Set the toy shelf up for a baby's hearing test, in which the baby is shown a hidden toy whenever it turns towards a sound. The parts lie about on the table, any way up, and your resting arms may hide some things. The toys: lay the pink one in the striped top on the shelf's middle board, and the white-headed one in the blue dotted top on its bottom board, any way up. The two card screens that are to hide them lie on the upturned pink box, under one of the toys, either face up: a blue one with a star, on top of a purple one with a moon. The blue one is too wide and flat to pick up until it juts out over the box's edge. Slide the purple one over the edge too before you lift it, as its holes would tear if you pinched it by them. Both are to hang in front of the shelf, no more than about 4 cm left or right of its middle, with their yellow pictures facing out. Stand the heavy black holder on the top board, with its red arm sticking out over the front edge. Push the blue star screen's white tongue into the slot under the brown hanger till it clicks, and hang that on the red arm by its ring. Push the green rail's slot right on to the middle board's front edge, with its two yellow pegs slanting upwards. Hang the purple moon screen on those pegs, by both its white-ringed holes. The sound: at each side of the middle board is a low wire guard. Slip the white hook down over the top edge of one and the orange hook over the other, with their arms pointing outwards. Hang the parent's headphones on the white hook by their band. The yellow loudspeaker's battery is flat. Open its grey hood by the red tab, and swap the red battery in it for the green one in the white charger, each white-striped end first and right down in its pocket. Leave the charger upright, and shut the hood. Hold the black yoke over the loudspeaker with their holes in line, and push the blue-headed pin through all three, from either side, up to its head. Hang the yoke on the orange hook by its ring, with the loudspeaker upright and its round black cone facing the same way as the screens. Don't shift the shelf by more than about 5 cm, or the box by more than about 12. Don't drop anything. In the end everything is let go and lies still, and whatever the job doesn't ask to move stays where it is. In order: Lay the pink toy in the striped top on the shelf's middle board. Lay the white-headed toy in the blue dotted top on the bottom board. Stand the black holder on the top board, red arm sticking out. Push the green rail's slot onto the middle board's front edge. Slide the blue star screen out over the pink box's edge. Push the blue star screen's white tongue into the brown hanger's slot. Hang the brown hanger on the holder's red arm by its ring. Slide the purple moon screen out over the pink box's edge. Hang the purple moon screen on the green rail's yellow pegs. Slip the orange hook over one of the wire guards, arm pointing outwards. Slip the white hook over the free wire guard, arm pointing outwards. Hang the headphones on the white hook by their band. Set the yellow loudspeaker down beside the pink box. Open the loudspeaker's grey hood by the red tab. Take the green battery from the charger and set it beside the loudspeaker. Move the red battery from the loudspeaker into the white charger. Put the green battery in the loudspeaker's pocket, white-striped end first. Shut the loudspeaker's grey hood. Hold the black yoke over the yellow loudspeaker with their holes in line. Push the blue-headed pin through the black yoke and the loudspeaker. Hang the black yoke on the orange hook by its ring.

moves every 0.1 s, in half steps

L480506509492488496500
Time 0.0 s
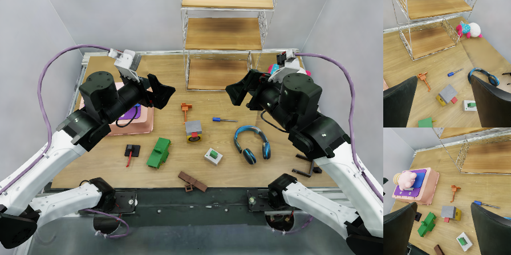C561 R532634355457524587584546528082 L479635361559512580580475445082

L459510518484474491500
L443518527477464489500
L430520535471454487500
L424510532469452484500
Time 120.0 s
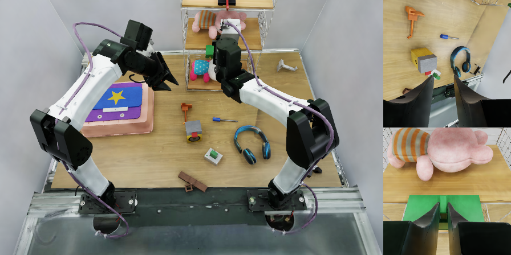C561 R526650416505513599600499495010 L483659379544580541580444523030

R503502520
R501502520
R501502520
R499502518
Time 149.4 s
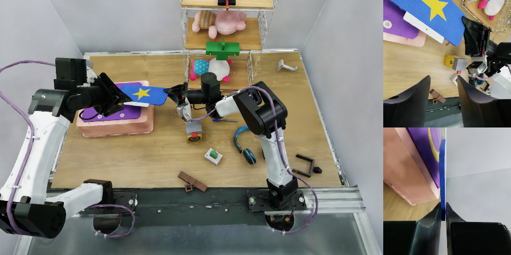C561 R471689389400507505494403524004 L446657358527570566575442531040

R546386460513536521496 L550474466520474467500
R550382460515542523496 L547470472524468463500
R565398449509548520496 L554480469524464459500
R569394447507552522496 L558476465526462455500
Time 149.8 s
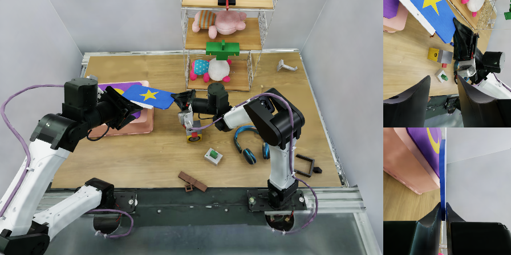C561 R479685381403509523498405530004 L456656349532560573563429531040

R564390451509554524496 L547472478526456453500
R562396453509556524496 L541474490526452453500
R554404457507554524496 L546486508522452459500
R548410462507552524496 L549494518518456467500
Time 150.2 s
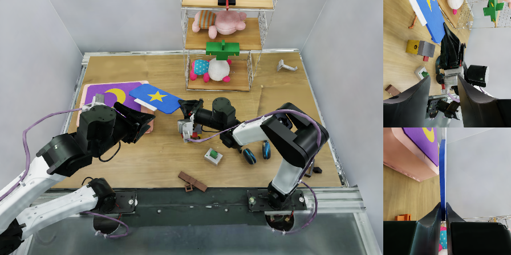C561 R485680371410509543506406533004 L467656341534547581547416528040

R541418474507546522496 L541492528515460475500
R535428474503546520496 L518488533511466481500
R531436471499544520496 L496484532509472486500
R528440469499542520496 L487482523509480488500
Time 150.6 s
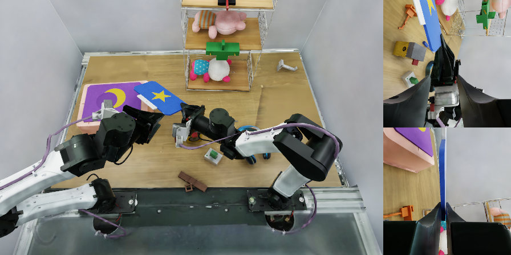C561 R487677367419509557513407533004 L473656343529543585539413530040

R525440473501538520496 L487486515506486492500
R525442483503534518496 L489490511506490494500
R521444487503530518496 L492494510504492496500
R517442487505524520496 L494496508504494498500
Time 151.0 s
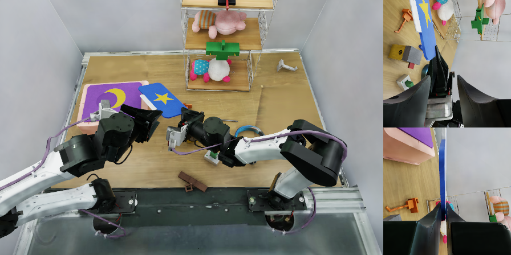C561 R488677362428513568517408535004 L472654344526540588535411530040

R513434487505522522496 L496498504
R509428486507520524496
R507422486507518524496
R502420492509514526496
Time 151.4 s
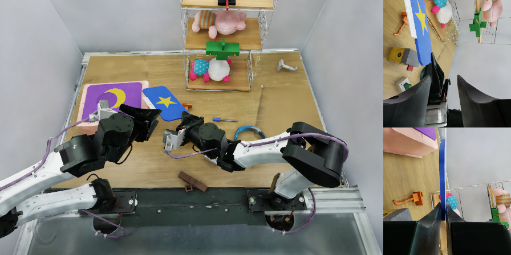C561 R489679359434516573517408536004 L471654345525539589534411529040

R502416500511510527496
R500414504513508529496
R498414504513504529496
R496414502513502529496
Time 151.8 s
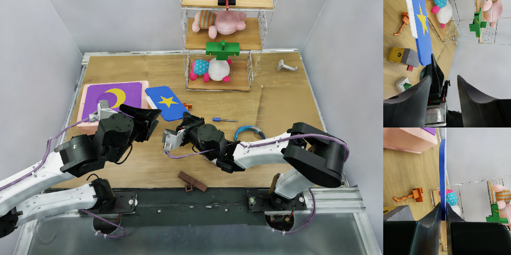C561 R490679359437517576518408535004 L471654345525539589534411529040

R494414502513502529496
R494418502513502529496
R494438500511500523496
R496464500507500514496
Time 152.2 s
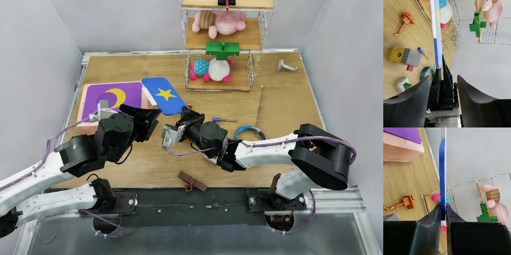C561 R489670359436507577527409531004 L471654345525539589534411529040

R498484500504500508496
R500492500
hold
hold
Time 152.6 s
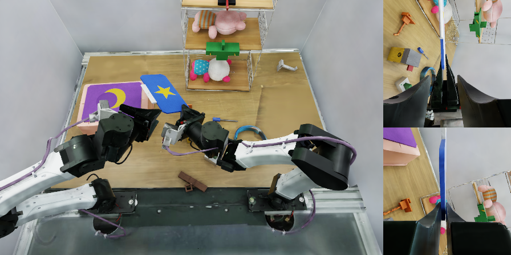C561 R489668359436504577530409530004 L471654345525539589534411529040

R500504500
R500506500
R500506500
R500506500
R500506500
R500506500
R500506500
R500506500 L506506508
R500506500 L509510516498500502500
R500506500 L517514523
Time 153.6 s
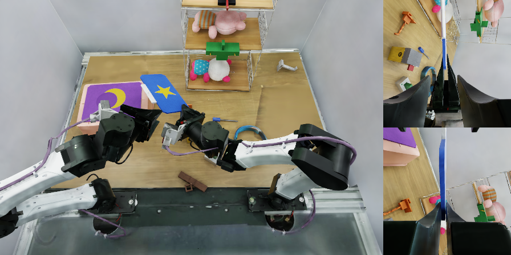C561 R489668359436504577530409530004 L471655346525540588534411530040

R500506500 L521514529496500504500
R500506500 L523512529
R500506500 L523508529
R500504500 L521500527
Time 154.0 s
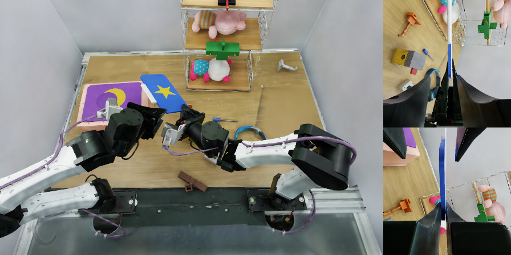C561 R489668359436504577530409530004 L474659349523544587537413534040

R500504500 L519496527
R500504500 L513496519
R500504500 L511496519
R500504500 L511496519
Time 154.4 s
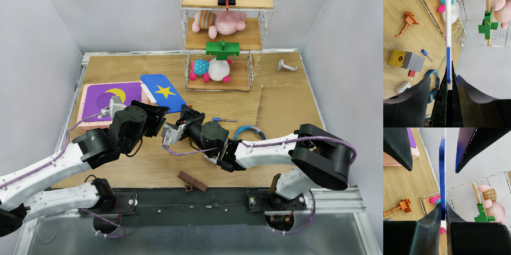C561 R489668359436504577530409530004 L476660351524544587537413533040

R500504500 L511498521
R500504500 L511500521
R500504500 L511500521
R500504500 L511498521
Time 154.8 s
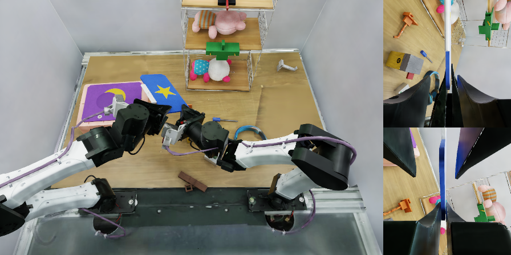C561 R489668359436504577530409530004 L477662354524544587537413533040

R500504500 L507498516
R500504500 L505496512
R500504500 L502492508
R500504500 L502492508
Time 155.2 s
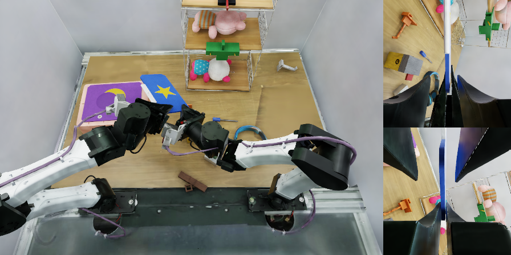C561 R489668359436504577530409530004 L478662354524543587537413533040

R500504500 L500494508
L500494508
L500494506
L502496504
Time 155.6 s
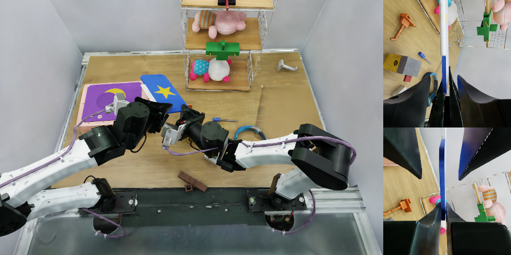C561 R489668359436504577530409530004 L478661355524542587536413532040

hold
hold
hold
hold
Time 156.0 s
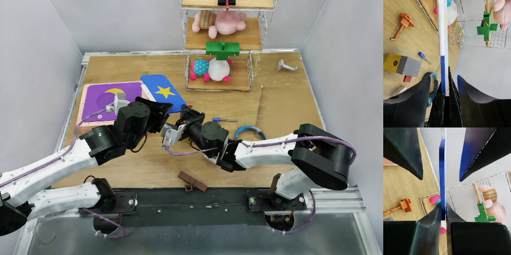C561 R489668359436504577530409530004 L478661355524542587537413532040

L500498500500500500460
L500498500500500500460
L500498500500500500473
hold
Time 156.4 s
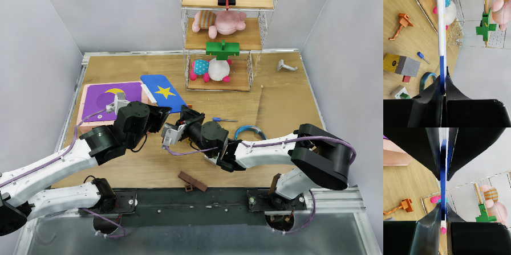C561 R489669359436505577530410531004 L478661356524542588536412532005

hold
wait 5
R500498500502500498530
R500498500502500498530
R500498500502500500526
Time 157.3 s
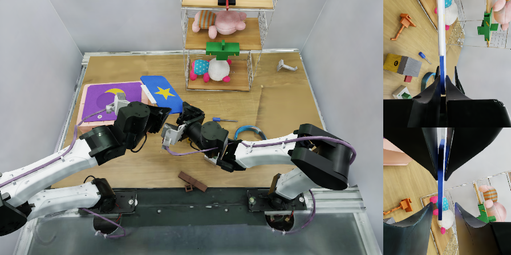C561 R489668359436505577529409530032 L478662355524543587537413532005

hold
L500494500
L502494502
L502494502
L502494502
L502494502
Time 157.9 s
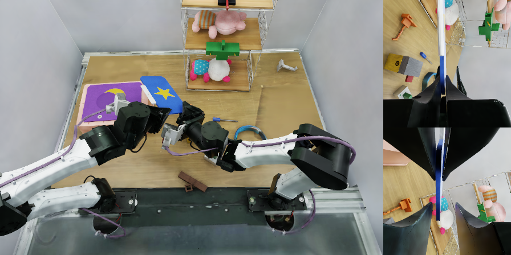C561 R489668359436504577529409530033 L478662355524543587538413533005

L502494502
L502494500
L502494500
L502494502
L502494502
L502494500
L502494500
L500494502
L502494500
L502494500
L502494500
R511506487498500498500 L500496500
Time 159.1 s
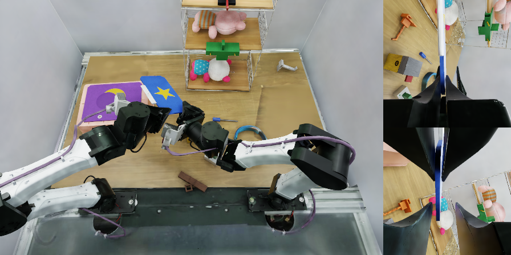C561 R489668359436504577530409529033 L478662355524543587537413532005

R519510473 L500496500
R524504461
R528484459
R532466456502502506500
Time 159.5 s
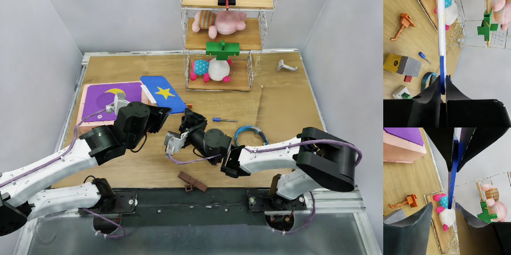C561 R491670353435505575528409531033 L478661355524543587537413532005

R536468452
R531486445492496494500 L496484490506514506496
R525502445485490483500 L493472478510528510496
R516516451477484471500 L497468476513542519496
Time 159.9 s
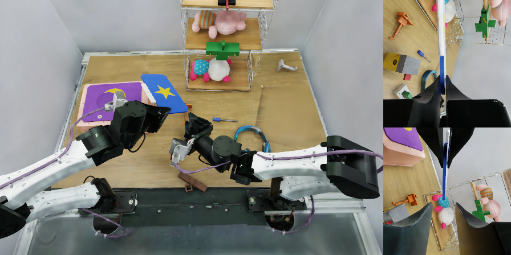C561 R494665345432505573527410533033 L478659354529540587538412528005

R512530455472480463500 L501474478513550527496
R502532456468476456500 L511494483508556536496
R494522452466470456500 L519510485506558542496
R495512448466468458522 L521516487506560544496
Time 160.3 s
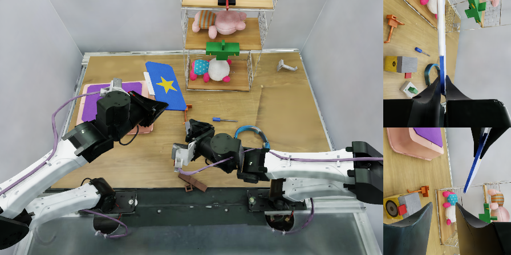C561 R495668340429523566511411543033 L477652354540537584549414515005

R501508446464468458522 L523516487506562542496
R501514444462468456516 L522512493508564540496
R503518442462468454500 L524510495508564538496
R505516440462468454500 L528510499508564536496
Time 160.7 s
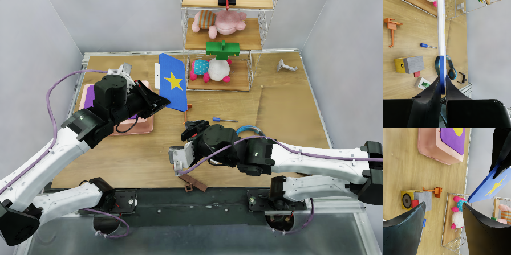C561 R494667333426544551489417555055 L480651357552541575563423498005

R509516440462468454500 L530514501508564536496
R513514439462468454500 L530518505508564534496
R517510439462468456500 L527520511508564534496
R517516437462466458500 L527524513508564532496
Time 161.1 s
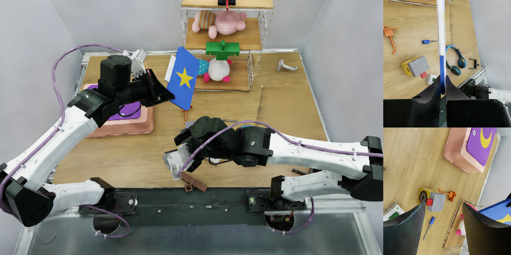C561 R493667325431566529463433564055 L485650362565547560571434475005

R519520437464466458500 L527528515508564532496
R523530439464466458500 L525534515507562530496
R523534441466466458500 L523538515507560530496
R521544439466466458500 L521544515505558530496
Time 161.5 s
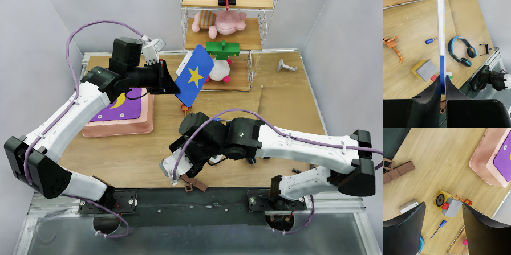C561 R493671318440579512446449567055 L490651368571552548571444456005

R521550437466464460500 L521550515505558528496
R521562439466466462500 L521556513505558528496
R523568441466466464500 L519562511503556526496
R521554449471472473500 L514556503501548522496
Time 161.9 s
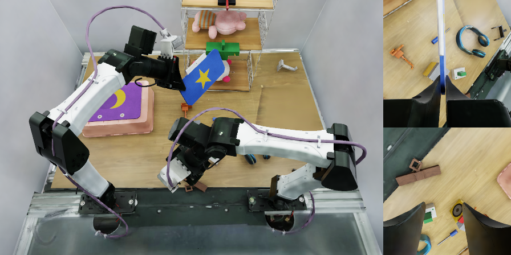C561 R495683311458590491428473564055 L495658375573561532564457436005

R516558453473474475500 L512558501499546520496
R514564455475474477500 L512562501499544520496
R516570455475476477500 L514560503499542518496
R518582457475476475500 L516578503495536514496
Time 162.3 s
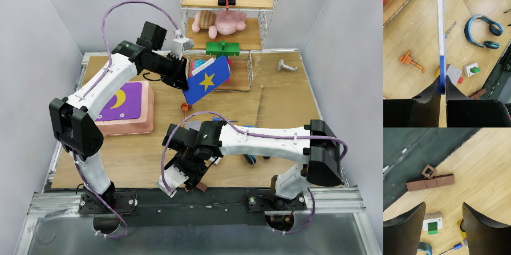C561 R495693307469593479420487559055 L497665380571566524557465425005

R514584457475478479500 L516592499492528510496
R506580458475478483500 L516594499490522506496
R506552464481482489500 L520598501492516504496
R505524470484486495500 L522600505492514500496
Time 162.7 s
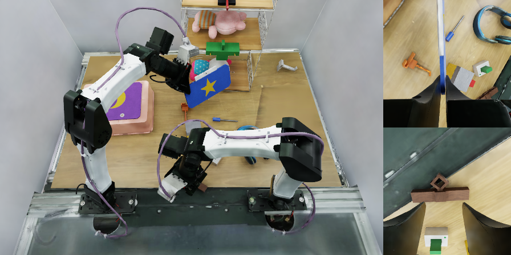C561 R496704304479594471416498554055 L499675384570569519554467422005

R507500476488490499500 L522600501492512500496
R507494478490492500500 L518582499492510498496
R511494479490492498500 L516570493494510498496
R513494481490492498500 L512560491494510496496
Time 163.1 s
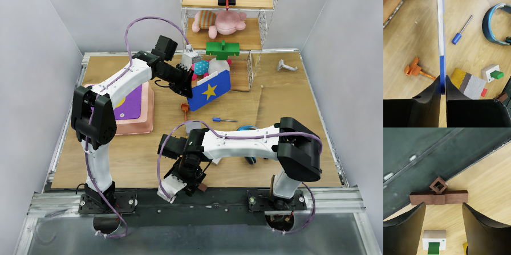C561 R495705303479593469415498553055 L501685387570569519553468422005

R515494483490494498500 L513556489494510498496
R515496487492496496500 L511560487492510498496
R514496491496498496500 L509558482490510500496
R510496496 L507556480490510500496
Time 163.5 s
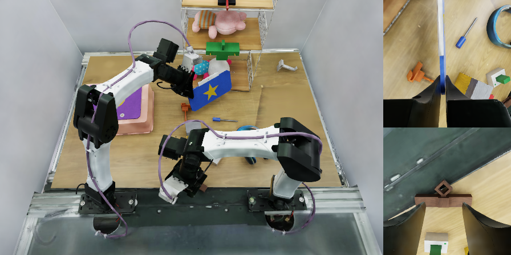C561 R496704301480592466414501551055 L502688389570569520553469421005

R506496500 L507552478490510500496
R502496502 L507552476490510500496
R500496502 L505552476488508499496
R498496502 L503548474488508499496
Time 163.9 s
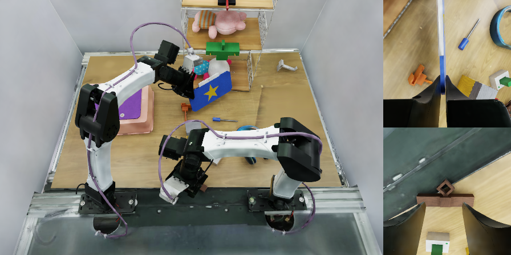C561 R497704301481592465414501551055 L502691390570568520553469421005

R498496502 L501544472488508499496
R498496502 L501538470488508499496
L501536470488508499496
L501534470488508499496
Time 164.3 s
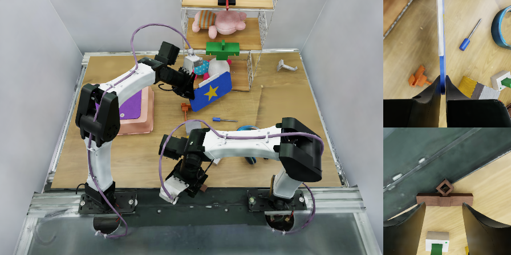C561 R497704301480592465414501551055 L503692390570568520553469421005

L501534470488508499496
L501530472488508501496
L501518480492506500496
L503508488496506500496
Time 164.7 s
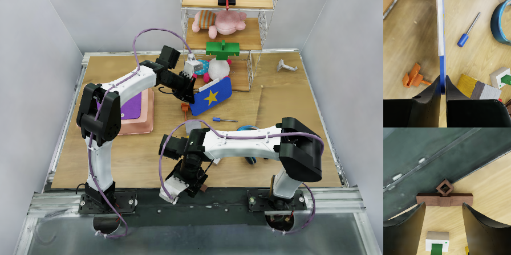C561 R497704301480592465414501551055 L503696388571569516551466421005

L500502490
L500498494
L500500496
L498500496
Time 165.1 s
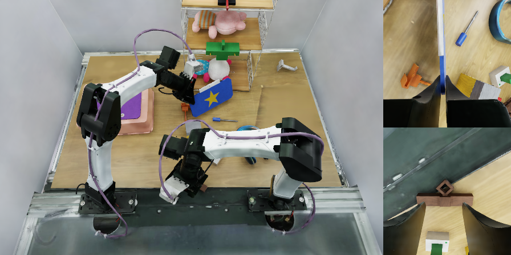C561 R497704301480592465414501551055 L503696387572568514549465420005

hold
hold
hold
hold
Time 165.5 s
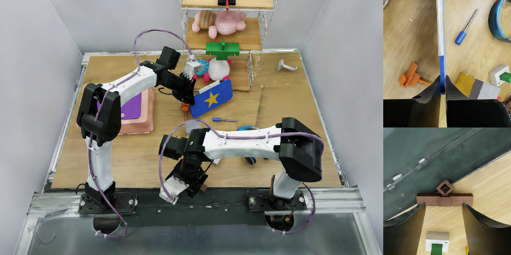C561 R497704301480592465414501550055 L503696386571569513549465420005

L500496502
L500496504
L500496504
R498514500 L502496504
R498528500500502498500 L502496504
R494540498 L502496504
R488546497 L502496504
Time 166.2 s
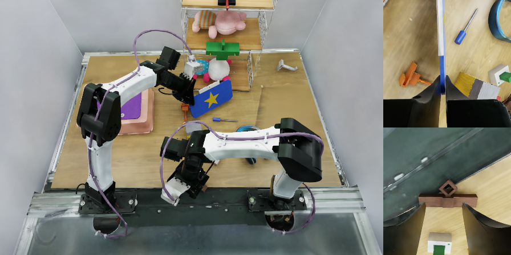C561 R498706301482592466414502551055 L502696386571569513549464421005

R482548499 L502496504
R482550499 L502496504
R482538501 L502496504
R482534501 L502496504
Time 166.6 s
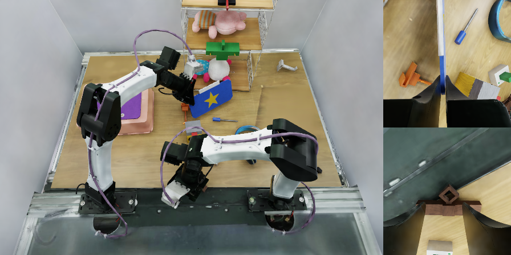C561 R498711300482592466414502551055 L503696386571569513549464421005

R482530501 L502496504
R484534501 L500498504
R486536499 L500500502
R486536499
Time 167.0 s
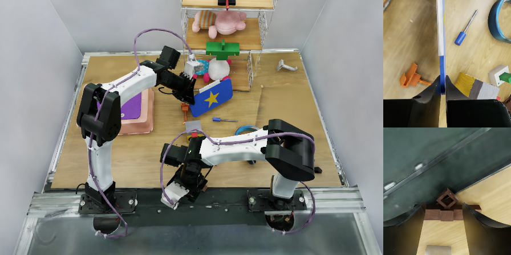C561 R497714300482592466414502551055 L503696386571569513549465420005

R486534499
R488530501
R488524501
R490518504
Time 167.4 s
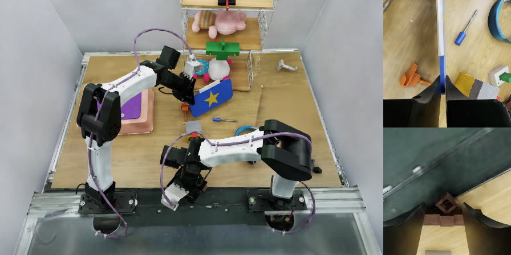C561 R497716300481592466414501551055 L503696386571569513549465420005

R490516502
R492516502
R492516502
R494514502
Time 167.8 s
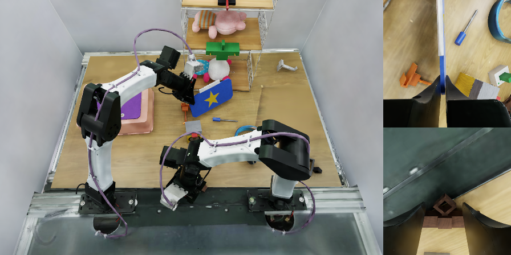C561 R496718300481592466414501551055 L503696386571569513549465420005

R496508502
hold
hold
hold
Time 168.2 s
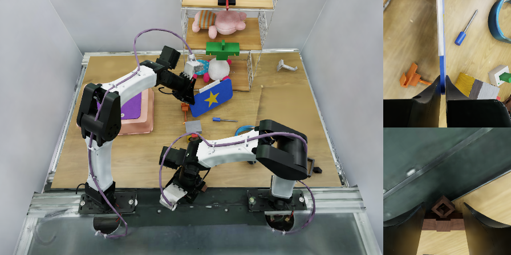C561 R495718300481592466414501551055 L503696386571569514549465420005

hold
R502500500500502500460
R502500500500502500460
R500500500500502500460
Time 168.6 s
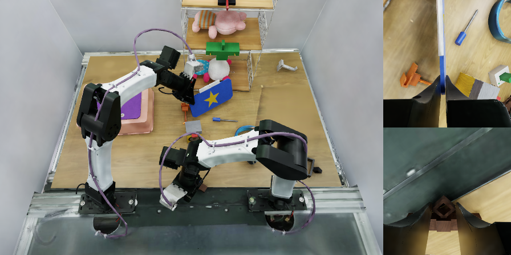C561 R495718300481592466414501552035 L503696387571569514549465420005

R500498500500500500466
R500498500500500500466
R500498500500500500466
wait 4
R500468500502500502490
R498438500
R498432500502500504490
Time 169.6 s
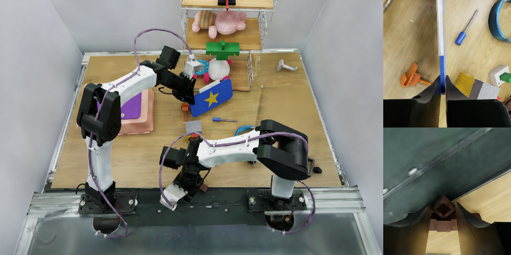C561 R496717300482592466415502552035 L503696387571569514549465420005

R494408506501508512490
R493398512501516518490
R503406520499526524490
R509418530499534530490
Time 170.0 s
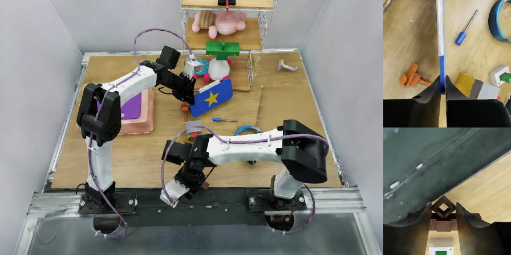C561 R496706300473591469418495557035 L503696387571569514549465420005

R512432543498542534490
R518446547496544536490
R513446555496544540490
R507442564498544544490
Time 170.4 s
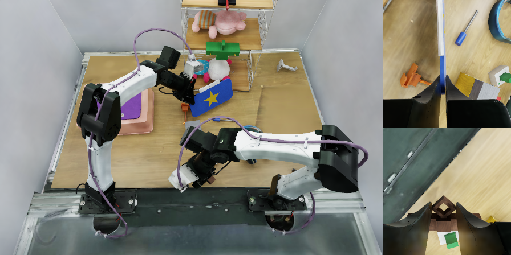C561 R502699308455586478434485574035 L503696387571569514549465420005

R505438570498542546490
R504436574498540546490
R504438576498538546490
R506438578500536546490
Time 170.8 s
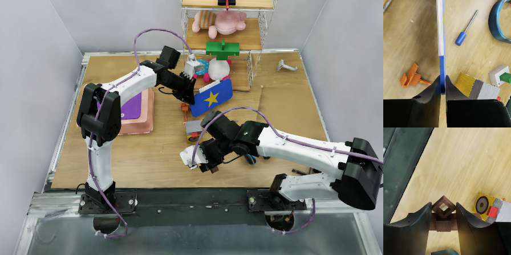C561 R506693319437577491458475587035 L503696387571569514549465420005

R499448558500524538490
R499448560500522536490
R501448564502522538490
R501454560502520534490
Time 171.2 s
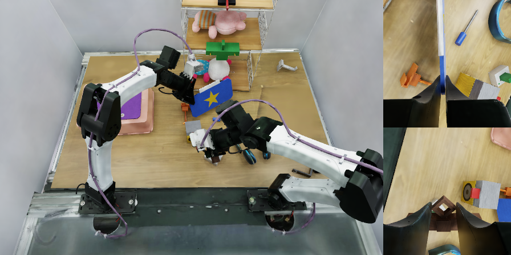C561 R509688329427568502476471593035 L503696387571569514549465420005

R505450566504522536490
R501442570506522538490
R501446566506520536490
R504450576506522536490
